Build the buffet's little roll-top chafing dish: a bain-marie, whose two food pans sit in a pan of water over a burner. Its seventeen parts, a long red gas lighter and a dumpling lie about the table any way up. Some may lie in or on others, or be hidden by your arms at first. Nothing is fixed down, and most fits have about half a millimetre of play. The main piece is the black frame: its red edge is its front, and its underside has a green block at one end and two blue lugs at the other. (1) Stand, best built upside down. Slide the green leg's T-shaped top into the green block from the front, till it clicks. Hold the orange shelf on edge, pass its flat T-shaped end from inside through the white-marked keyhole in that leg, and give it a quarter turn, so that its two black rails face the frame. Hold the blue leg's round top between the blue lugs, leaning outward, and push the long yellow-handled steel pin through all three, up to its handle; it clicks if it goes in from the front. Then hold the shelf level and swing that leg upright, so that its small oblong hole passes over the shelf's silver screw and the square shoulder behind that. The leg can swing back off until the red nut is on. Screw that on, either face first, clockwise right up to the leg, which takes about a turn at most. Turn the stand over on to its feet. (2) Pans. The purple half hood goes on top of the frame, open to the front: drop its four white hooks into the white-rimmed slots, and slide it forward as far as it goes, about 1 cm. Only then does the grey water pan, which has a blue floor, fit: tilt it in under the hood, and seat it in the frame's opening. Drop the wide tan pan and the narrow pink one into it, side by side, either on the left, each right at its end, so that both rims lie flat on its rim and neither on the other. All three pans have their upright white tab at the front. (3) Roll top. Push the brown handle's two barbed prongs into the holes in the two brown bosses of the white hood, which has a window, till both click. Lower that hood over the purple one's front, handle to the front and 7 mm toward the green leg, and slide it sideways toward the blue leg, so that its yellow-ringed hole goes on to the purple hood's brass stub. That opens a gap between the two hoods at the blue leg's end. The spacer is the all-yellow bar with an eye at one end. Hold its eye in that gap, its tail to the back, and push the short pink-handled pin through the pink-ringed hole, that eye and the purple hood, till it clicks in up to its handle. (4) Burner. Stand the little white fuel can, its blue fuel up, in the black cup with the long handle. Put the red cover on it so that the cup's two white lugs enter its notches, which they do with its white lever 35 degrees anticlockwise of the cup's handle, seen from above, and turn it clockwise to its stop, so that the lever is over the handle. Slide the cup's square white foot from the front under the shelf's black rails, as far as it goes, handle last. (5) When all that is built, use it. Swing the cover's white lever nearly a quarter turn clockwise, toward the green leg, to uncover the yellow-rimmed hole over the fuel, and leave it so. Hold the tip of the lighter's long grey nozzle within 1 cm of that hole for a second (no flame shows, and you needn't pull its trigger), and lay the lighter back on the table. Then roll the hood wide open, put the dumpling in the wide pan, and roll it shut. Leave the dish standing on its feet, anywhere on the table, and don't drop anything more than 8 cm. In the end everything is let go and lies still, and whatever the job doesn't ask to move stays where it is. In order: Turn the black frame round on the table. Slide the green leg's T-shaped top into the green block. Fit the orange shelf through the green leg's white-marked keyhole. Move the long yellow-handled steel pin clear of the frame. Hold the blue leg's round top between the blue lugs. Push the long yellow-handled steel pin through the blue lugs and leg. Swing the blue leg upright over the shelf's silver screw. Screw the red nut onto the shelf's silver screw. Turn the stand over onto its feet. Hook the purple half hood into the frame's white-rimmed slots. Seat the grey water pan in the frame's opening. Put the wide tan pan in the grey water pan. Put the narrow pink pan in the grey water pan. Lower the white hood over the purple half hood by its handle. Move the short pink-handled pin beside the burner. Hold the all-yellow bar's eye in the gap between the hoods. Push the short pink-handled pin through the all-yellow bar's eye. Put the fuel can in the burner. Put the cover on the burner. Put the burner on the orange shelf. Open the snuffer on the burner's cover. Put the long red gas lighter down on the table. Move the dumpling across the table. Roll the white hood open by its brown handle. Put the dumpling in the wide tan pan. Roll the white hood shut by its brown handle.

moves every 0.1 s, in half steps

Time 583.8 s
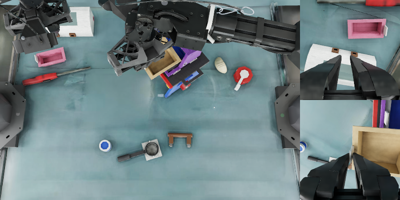C576 R494650307491600500585507552003 L432663336500600503403501478012

R499500494
R501500496
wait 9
R500498500
hold
hold
hold
hold
hold
hold
R503504471499490502497
R505506440499482502497
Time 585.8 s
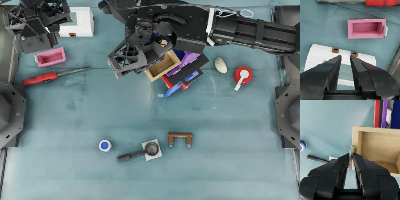C576 R494651306492600500585507553003 L432663336500600503403501478012

R507504417498474503497
R505496409497472505497
R508494413497472505497
R510494416497474505497
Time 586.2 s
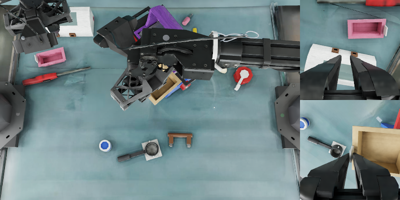C576 R495652289491600497574509567003 L432663336500600503403501478012

R510494416498474503497
R510494416497474505497
R510496416498474503497
R508498415495474504497
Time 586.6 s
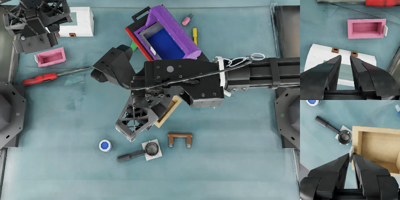C576 R497652274490599494563511577003 L432663336500600503403501478012

R508500415495474504497
R510500416495474504497
R510502416498474503497
R510506416498474503497
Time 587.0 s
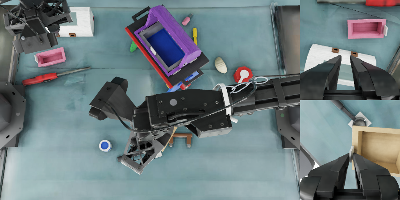C576 R498653259490599491550513586003 L432663336500600503403501478012

R510512416498472503497
R508520418496472502497
R506532421497474500498
R506538421497474500497
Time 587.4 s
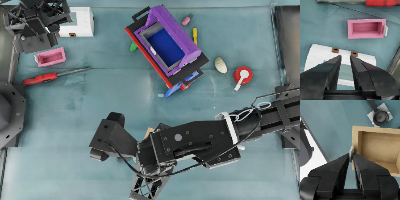C576 R499655245489599488535516592003 L432663336500600503403501478012

R507546424497474500498
R507552424496474499498
R506556429496474499498
R507564434497474500497
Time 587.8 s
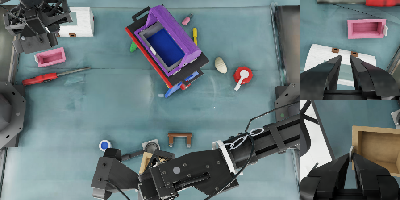C576 R500661234490598484522518596003 L432663336500600503403501478012

R506570439498474499498
R506572443498474499498
R505574455498478499498
R505568469497482500498
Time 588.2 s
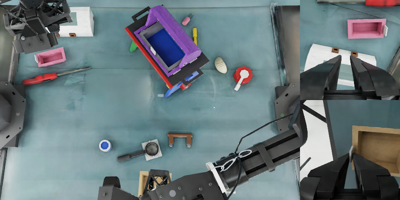C576 R501672224492598482507519598003 L432663336500600503403501478012

R504560481498486499498
R501552484498490499498
R502540490498492499498
R503534492
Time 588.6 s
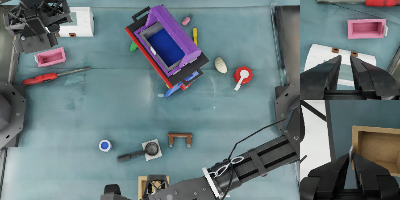C576 R502680221492598480499520598003 L432663336500600503403501478012

R503530495
R504530498
R503528500
R503528500
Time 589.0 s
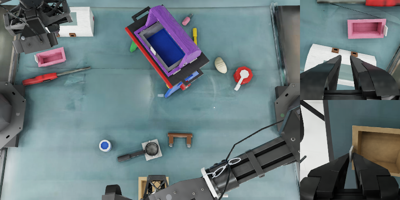C576 R502683220492598480499520598003 L432663336500600503403501478012

R503528500
R506528499
R503520500
R503516500
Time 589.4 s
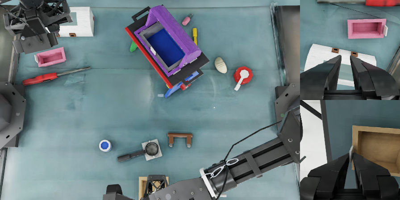C576 R502685220493598480499520598003 L432663336500600503403501478012

R503512500
R503510500
R503510500
R503510500
R503508500
R503508500
R503508500
R501504498
R501506498
R501504498
R500504500
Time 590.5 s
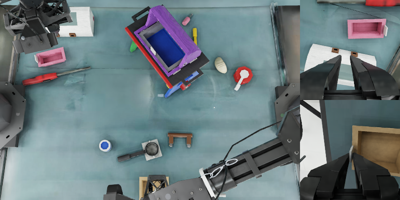C576 R502686220493598480499520598003 L432663336500600503403501478012

R500504500
hold
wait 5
R500508500
R500514500501502498498
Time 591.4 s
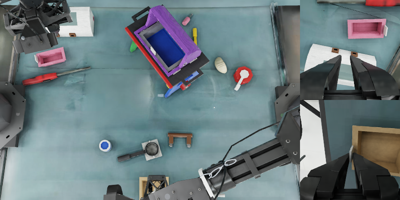C576 R502687220494598480498520598003 L432663336500600503403501478012

R500510500
R502510501
R500512500500502497498
R500510500
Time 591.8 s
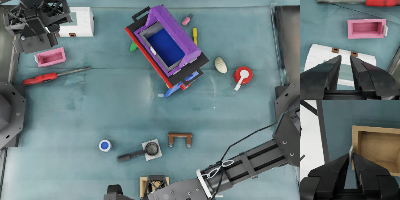C576 R503689220495598480499520598003 L432663336500600503403501478012

R502506501
hold
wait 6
R499502502500500500519
R499502502500500500519
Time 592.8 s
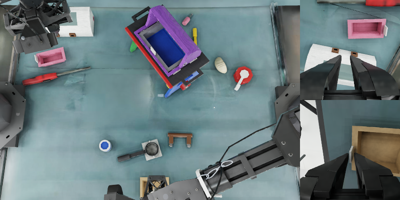C576 R503690220495598480499520598013 L432663336500600503403501478012

R499500502500500500513
R498494503
R498494503
R498494503
R499494502
R499494502
R499494502
R500494500
R500494500
hold
hold
hold
hold
R497496500
R497496500
R498496499
R498496499
R498496499
R497496500
R498496499
R497496500
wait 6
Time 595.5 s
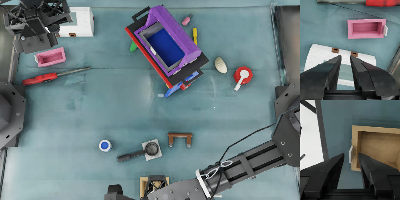C576 R503690220495598480499520598020 L432663336500600503403501478012

R498474506500500500540
R502448511500500500540
R503430527504508505531
R504422539506514509512
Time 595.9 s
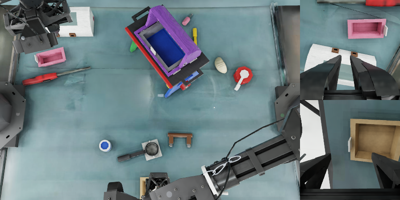C576 R503681223493598481501519598063 L432663336500600503403501478012

R517436553511520512500
R526454567514526515500
R523472555512522511500
R522478559512522511500
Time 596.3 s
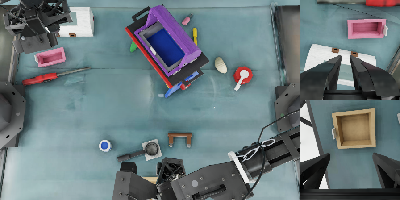C576 R506672232482598489513513598064 L432663336500600503403501478012

R527482566514524512500
R524486560514522512500
R524488563514522512500
R529492567515524513500
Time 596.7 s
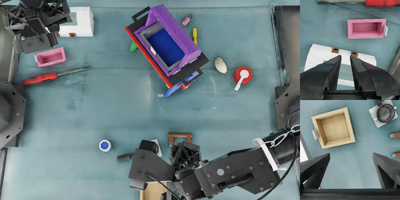C576 R510667243473596499526508596064 L432663336500600503403501478012

R525494562513522509500
R526496564515522510500
R528498571515524510500
R525500562513520509500
